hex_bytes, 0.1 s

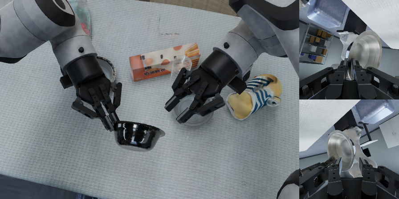R 64 550 200, -70 31 -64, 55 -33 -77, 36. L -88 569 178, 47 29 -83, 80 27 54, 8. Camera 785, 0 92 38, 100 0 0

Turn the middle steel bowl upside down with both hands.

8008008008008008009428048018017FC80780DFFF
